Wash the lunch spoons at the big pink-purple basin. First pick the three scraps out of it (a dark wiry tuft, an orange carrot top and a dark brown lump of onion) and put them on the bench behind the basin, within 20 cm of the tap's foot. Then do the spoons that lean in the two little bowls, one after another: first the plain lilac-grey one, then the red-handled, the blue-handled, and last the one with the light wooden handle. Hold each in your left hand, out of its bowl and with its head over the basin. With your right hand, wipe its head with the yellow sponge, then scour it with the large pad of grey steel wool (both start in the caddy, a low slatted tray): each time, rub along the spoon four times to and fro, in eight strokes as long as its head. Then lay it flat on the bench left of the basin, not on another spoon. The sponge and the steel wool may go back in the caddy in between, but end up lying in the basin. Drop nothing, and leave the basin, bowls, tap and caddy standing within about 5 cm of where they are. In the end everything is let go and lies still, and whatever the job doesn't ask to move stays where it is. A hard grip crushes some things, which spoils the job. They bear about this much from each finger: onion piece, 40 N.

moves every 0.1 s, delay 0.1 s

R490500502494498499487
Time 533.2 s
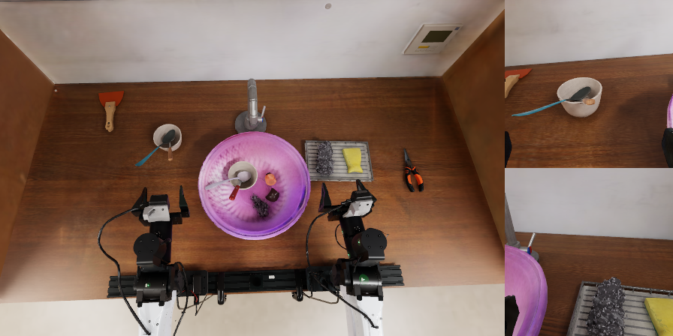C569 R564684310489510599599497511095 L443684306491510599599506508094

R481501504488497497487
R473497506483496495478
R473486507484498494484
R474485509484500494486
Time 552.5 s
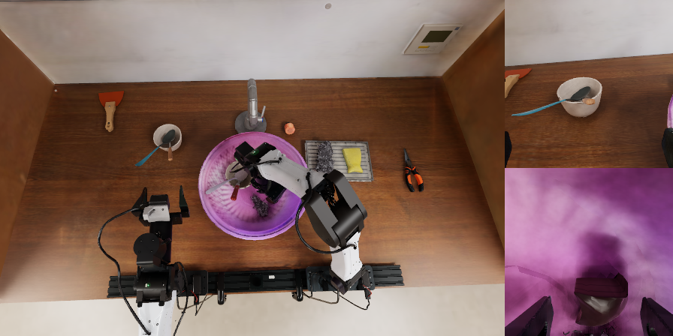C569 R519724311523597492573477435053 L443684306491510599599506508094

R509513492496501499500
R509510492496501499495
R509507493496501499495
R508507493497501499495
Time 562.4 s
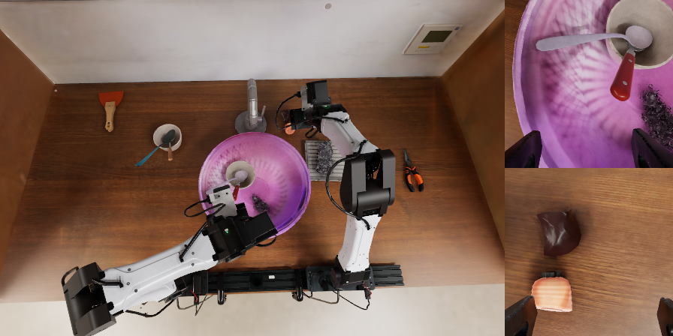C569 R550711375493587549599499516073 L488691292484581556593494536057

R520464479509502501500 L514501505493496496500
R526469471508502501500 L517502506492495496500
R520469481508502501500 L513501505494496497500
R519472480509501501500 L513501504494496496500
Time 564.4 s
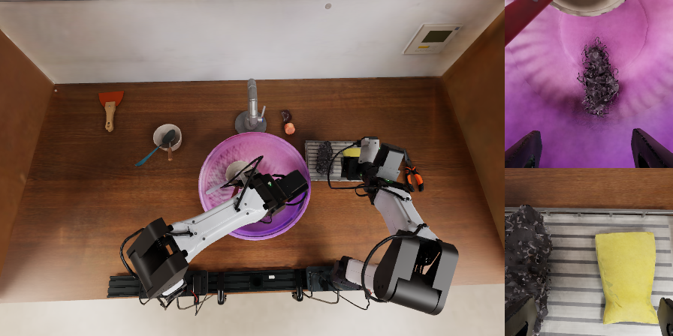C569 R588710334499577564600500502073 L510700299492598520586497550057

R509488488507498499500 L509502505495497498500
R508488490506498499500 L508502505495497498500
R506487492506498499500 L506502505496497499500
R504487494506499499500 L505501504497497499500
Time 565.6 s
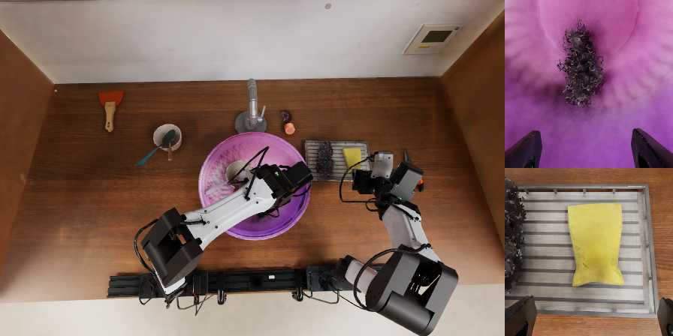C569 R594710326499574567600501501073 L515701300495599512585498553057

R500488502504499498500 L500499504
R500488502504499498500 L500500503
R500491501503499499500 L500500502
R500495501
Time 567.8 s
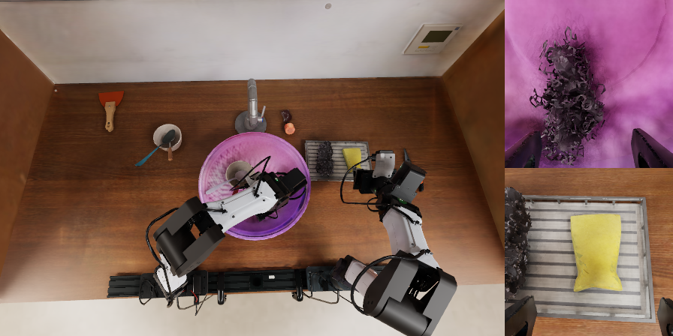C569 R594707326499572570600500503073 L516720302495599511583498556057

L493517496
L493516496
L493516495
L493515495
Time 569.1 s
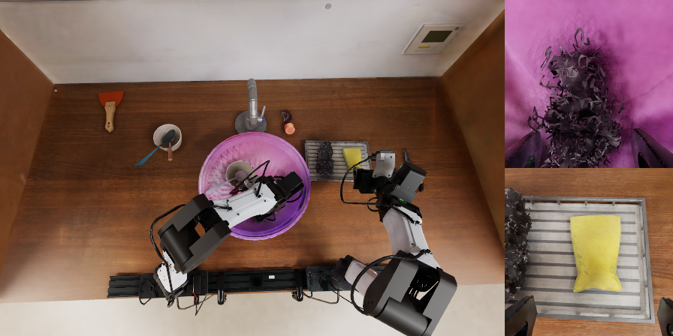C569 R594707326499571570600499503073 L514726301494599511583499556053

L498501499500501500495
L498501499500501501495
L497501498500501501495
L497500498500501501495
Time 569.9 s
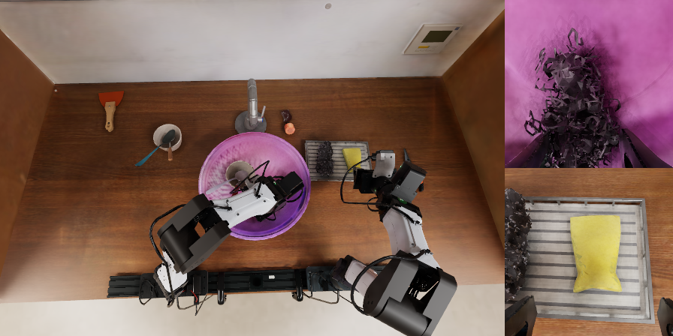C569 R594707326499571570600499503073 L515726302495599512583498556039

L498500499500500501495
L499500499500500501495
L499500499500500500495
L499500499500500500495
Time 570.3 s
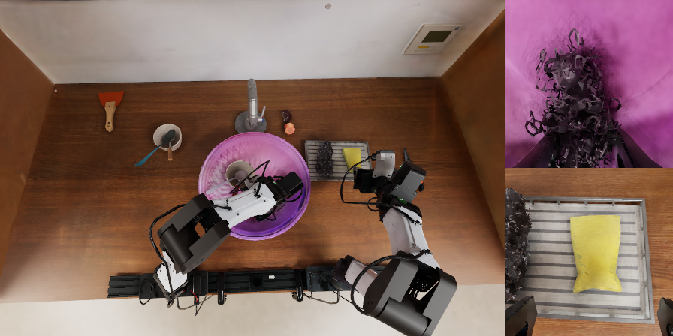C569 R594707326499571570600499503073 L514726302495599511583498556033

L499499499500500500495
L499499499500500500495
L500499499500500500495
L500499500500500500509
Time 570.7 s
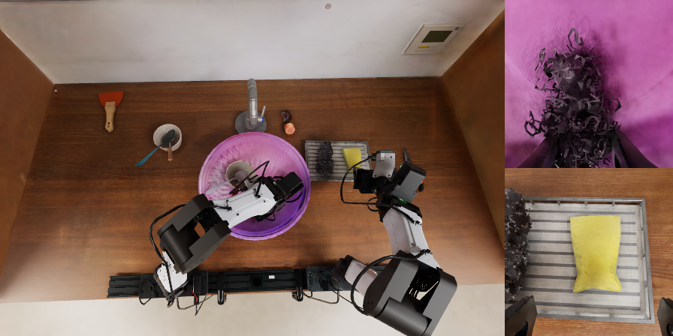C569 R594707326499571570600499503073 L514726302495599511583498556032

hold
hold
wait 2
L501482498
L502464497
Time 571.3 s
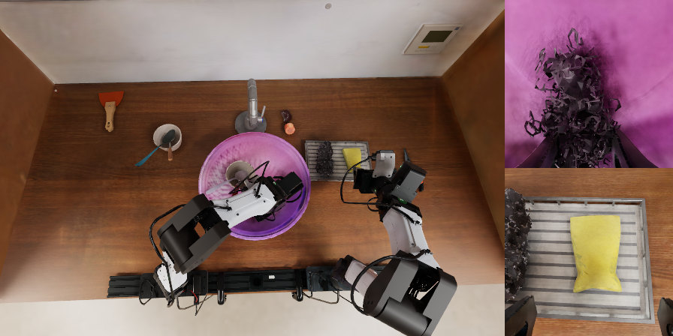C569 R594707326499571570600499503073 L512726300492599509583502556032

L509442502506502494500
L520423511513504487500
L521413514517507483500
L519413514519510483500
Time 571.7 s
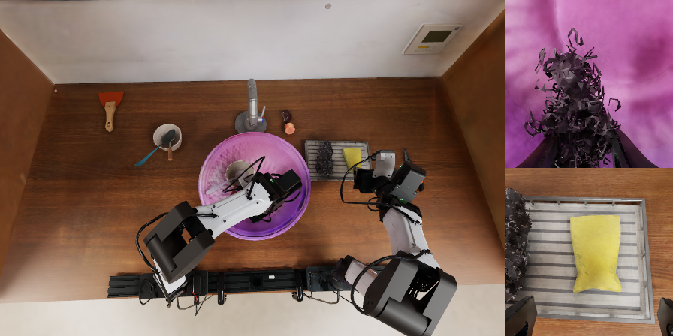C569 R594707326499571570600499503073 L510710299494599512584498554032

L509423523519513487500
L499431533519514490500
L492450542515514495500
L485465547512512498500
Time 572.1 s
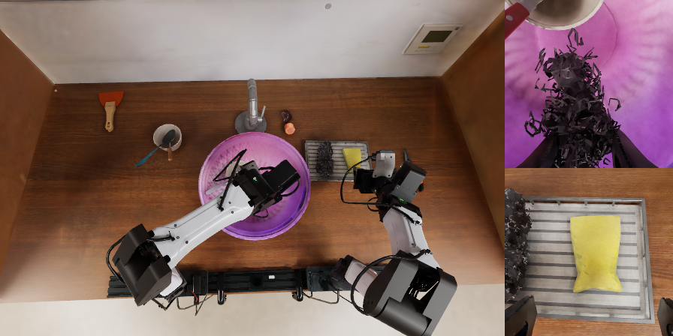C569 R594707326499571570600499503073 L509691305506596527588482543032

L485475546510511500500
L492480533509509500500
L494482534508509500500
L493484539509509500500
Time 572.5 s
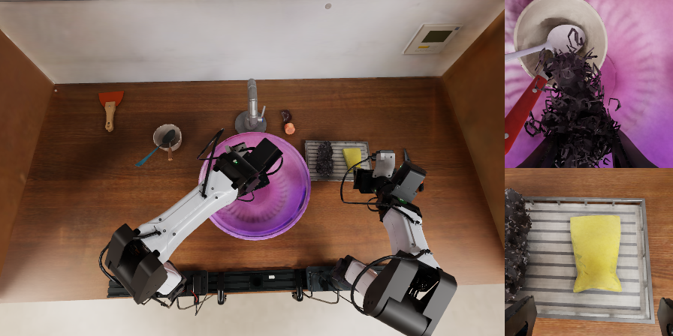C569 R594707326499571570600499503073 L502688315505595530592484536032

L489485548509509500500
L495487538508508500500
L495488538507508500500
L494487542508509500500
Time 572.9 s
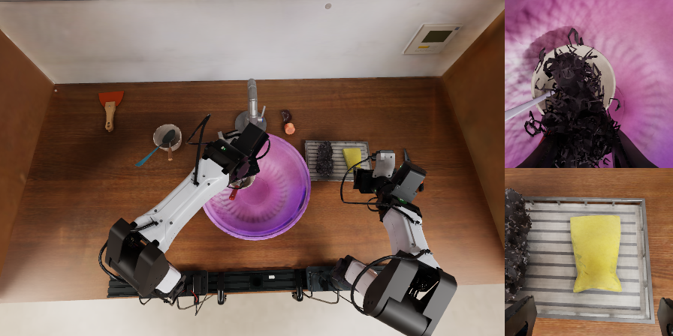C569 R594707326499571570600499503073 L496688324503594533594486530032

L489487550509509499500
L495488538508508499500
L496487537507508499500
L495486541508509499500
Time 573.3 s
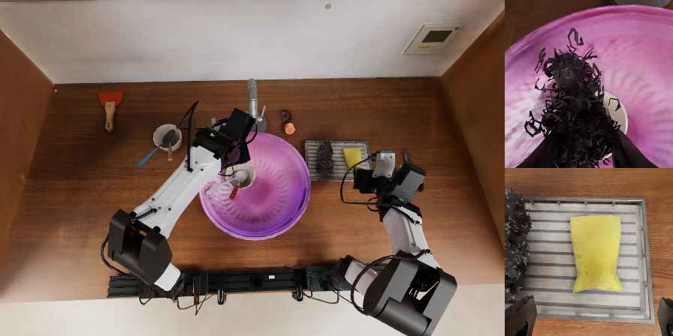C569 R594707326499571570600499503073 L489688336503593536596488524032

L489486550509509500500
L494488539507508500500
L495488539507508500500
L494487543508509499500
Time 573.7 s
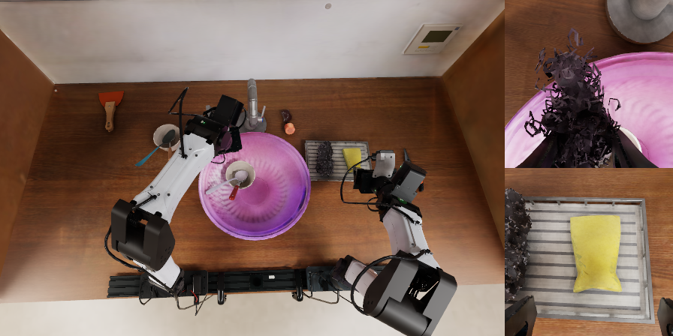C569 R594707326499571570600499503073 L484688344502592538598490519032

L488486549509509500500
L492487539508507499500
L493488539508508500500
L493488544509509500500
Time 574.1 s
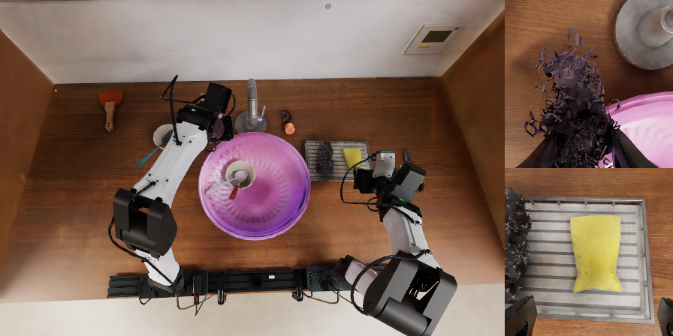C569 R594707326499571570600499503073 L479688354502591541599492514032

L488489551510509500500
L491490540508507500500
L493499536506509500500
L495506537506510501500
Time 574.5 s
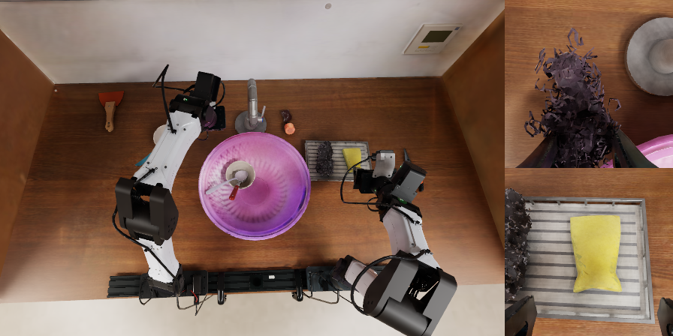C569 R594707326499571570600499503073 L473690365502590544600494507032

L492514542505511501500
L495523534502511501500
L499528526501511501500
L504529521500511500500
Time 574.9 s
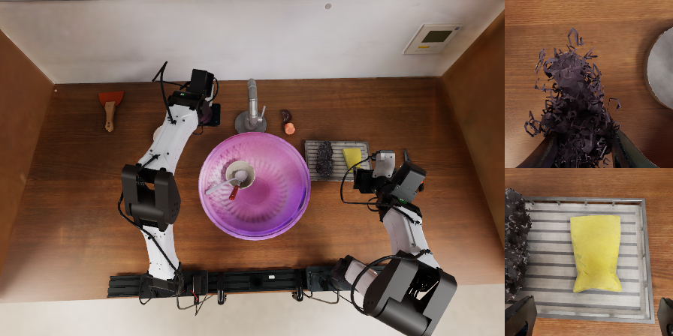C569 R594707326499571570600499503073 L469700371502591541600498500032

L506518517501509499500
L505522515500508499500
L505525515501507499500
L505531515500508500500
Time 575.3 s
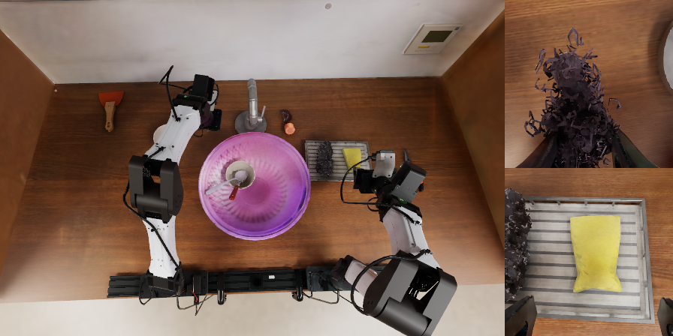C569 R594707326499571570600499503073 L469709373503593537600499493032

L505536511499506499500
L505537509499505499500
L504534507501503498500
L504533507501502498500
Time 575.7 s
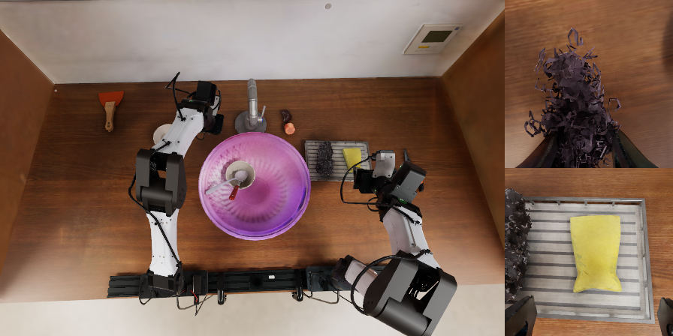C569 R594707326499571570600499503073 L470720374504593535599501488032

L504523505
L503513506
L503505507502501498500
L504501509503501497500
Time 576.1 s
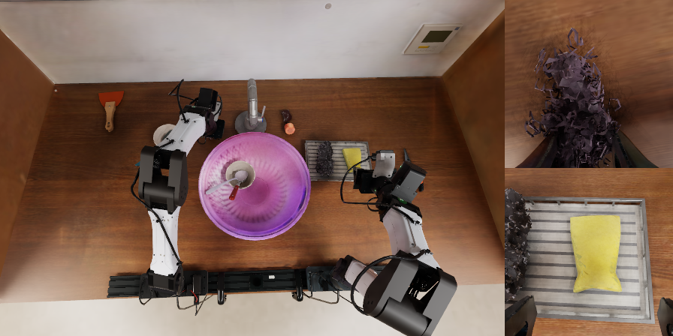C569 R594707326499571570600499503073 L469726373503594534599501487032

L504502508503501497500
L504502507502501498500
L503503504501501498519
L502502503500501499519
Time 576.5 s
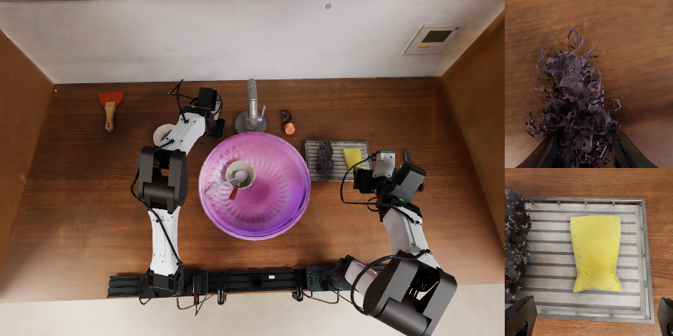C569 R594707326499571570600499503073 L470726374505594535599500487040

L501500504501500499510
L501498504
L501496504
L500496504
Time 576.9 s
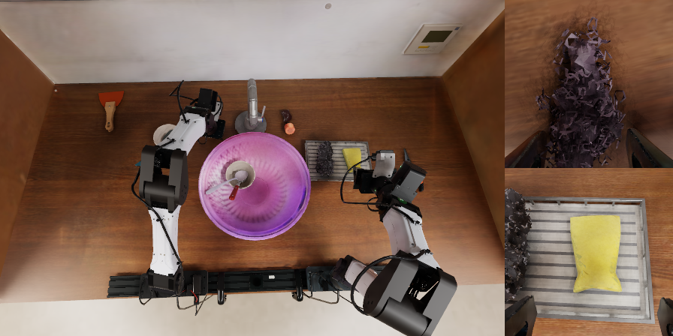C569 R594707326499571570600499503073 L470726375506593535599499487050

L500496504
L500496504
L500478502
L499460500501501500500
L492442489499506502500
L486426483500512504500
L482412479502516504500
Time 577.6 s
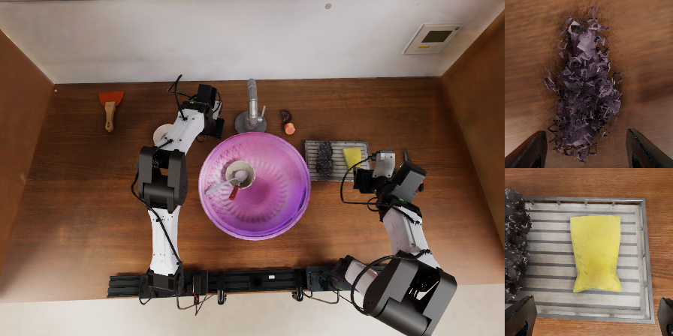C569 R594707326499571570600499503073 L467717368504597525598500481050

L488427490506513503500
L489430487505515503500
L492437471500518505500
L492433459498521506500
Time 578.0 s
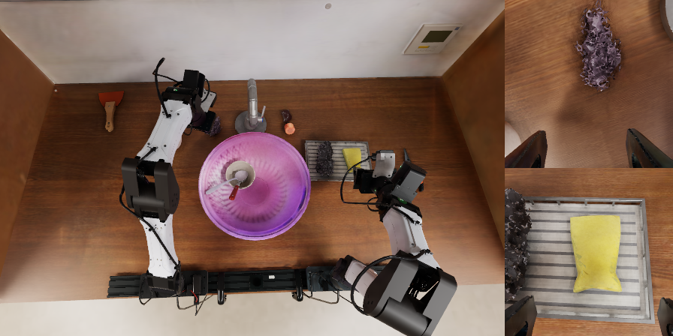C569 R594707326499571570600499503073 L463701363504597522595503469050

L500436461501521505500
L506444464504519504500
L511457462502518504500
L510473466500514504500
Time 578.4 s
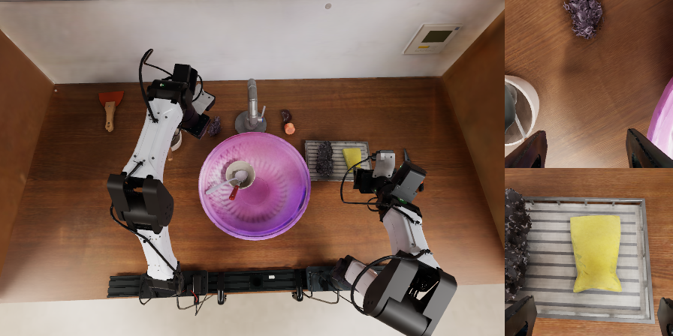C569 R594707326499571570600499503073 L462685353505597522588506454050

L516486461497514505500
L519493456496513505500
L522493450496514506500
L517490459498511505500
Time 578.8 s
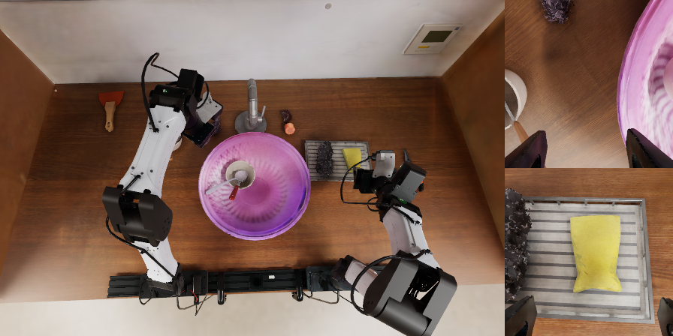C569 R594707326499571570600499503073 L468683342505598517581506442050

L515489459499510505500
L515493456497510505500
L517495454497511505500
L515495460498510505500
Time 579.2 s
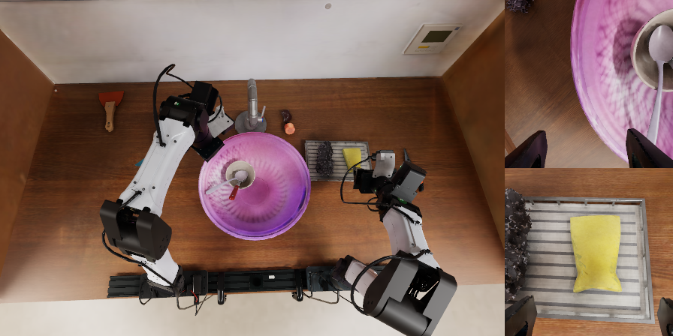C569 R594707326499571570600499503073 L476682330503599515574507433050

L510495464498508505500
L507496468498507504500
L506496471498506504500
L504496474499505504500
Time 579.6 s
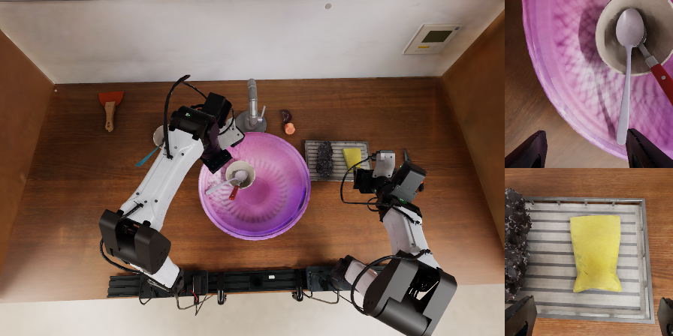C569 R594707326499571570600499503073 L479682324502599513569507428050

L503496476499504504500
L501496477499503503500
L501496478499502503500
L501497479499502503500
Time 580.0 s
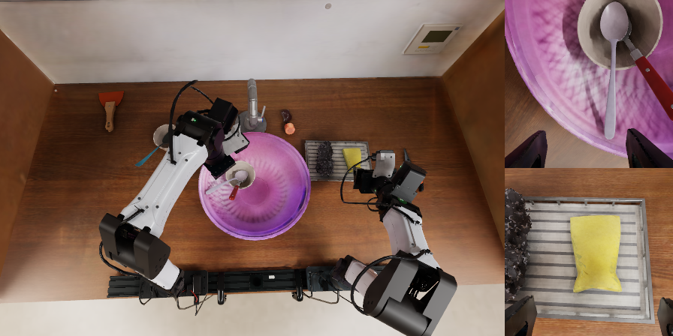C569 R594707326499571570600499503073 L481682321502599512566508425050

L501497479499502503500
L500497480499502503500
L498496483
L497496485
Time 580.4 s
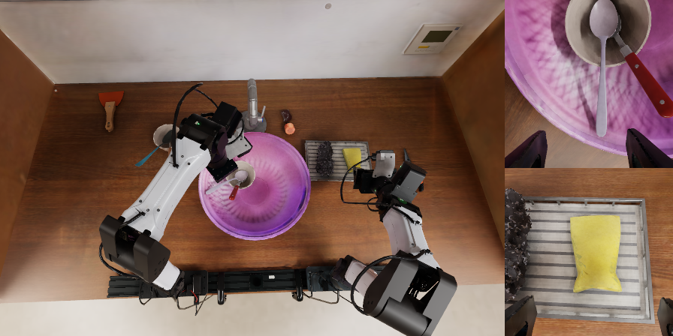C569 R594707326499571570600499503073 L482682319501599511564508424050

L496496486
L496496486
L496496486
L496496486
L498496491
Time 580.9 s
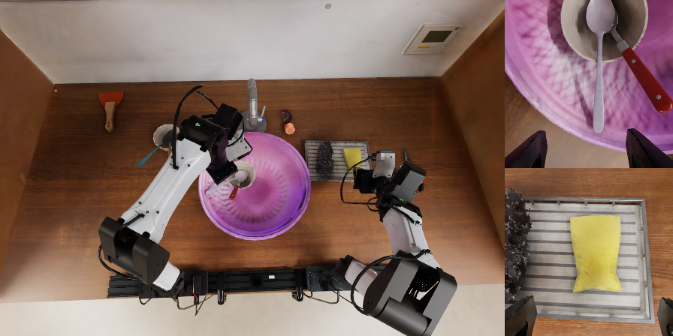C569 R594707326499571570600499503073 L482681316500599510564508423050

L498499495
L499501497
L499502498
hold
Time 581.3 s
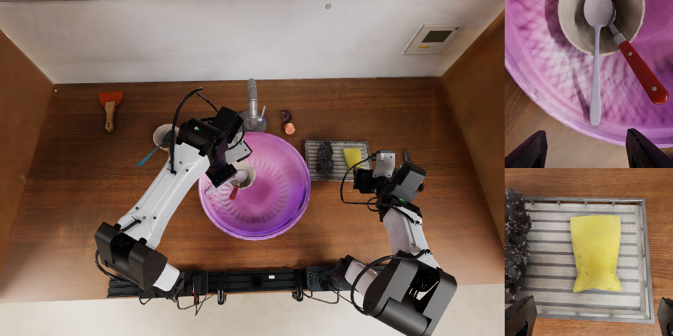C569 R594707326499571570600499503073 L481681315499599511564509424050

hold
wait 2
R500509513 L498513499500500499495
R500517525500499500500 L497526497500500499495
R500520525 L497525498500500499495
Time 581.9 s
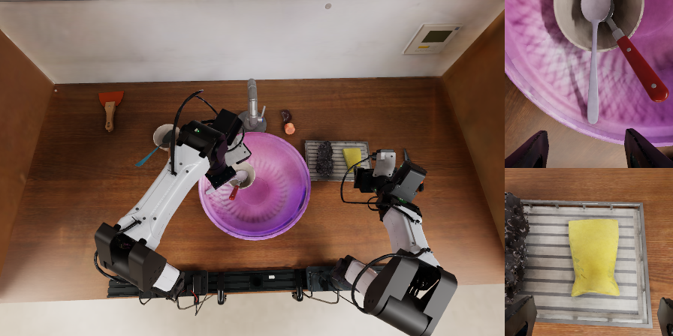C569 R595708330499570572600498503073 L481685314499599510564509424046

R498525525497499501500 L495529498499500499495
R500525528 L495531500500500499495
R500526528498500500500 L495532498500500499495
R499529517 L494528499
